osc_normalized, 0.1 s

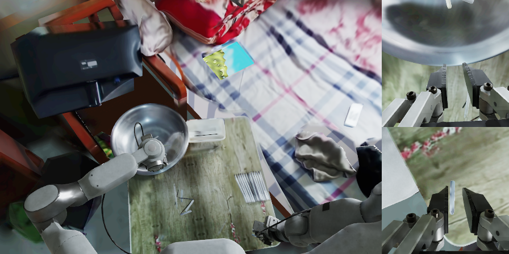R 173 -270 84, 8 21 -97, 93 -36 -1, 19. L 464 134 137, 9 1 -100, 26 -97 1, 18. Camera 75 16 1336, 44 -3 -90, -6 -100 0

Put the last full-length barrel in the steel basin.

[0.000, 0.000, 0.000, 0.000, 0.000, 0.000, 0.61, -0.067, -0.046, -0.040, 0.003, -0.023, -0.031, 0.61]
